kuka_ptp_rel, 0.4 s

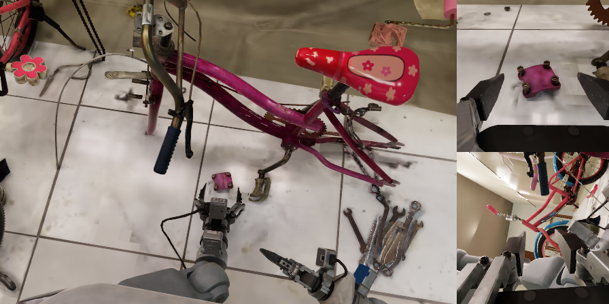R joints -66 52 -22 61 87 -13 -85, 241 -74 250, 30 90 31, 24 24 -94, 36. L joints 58 -77 37 -60 -36 -26 -50, 427 60 42, 90 7 -42, 7 -100 0, 87. Camera 109 -14 1196, 34 6 -94, 18 -98 0

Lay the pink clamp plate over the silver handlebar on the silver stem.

R: GRIP(36.0)
L: PTP_REL {A1 -0.01, A2 -0.29, A3 0.06, A4 0.48, A5 -0.01, A6 -0.16, A7 0.03}
L: GRIP(86.8)
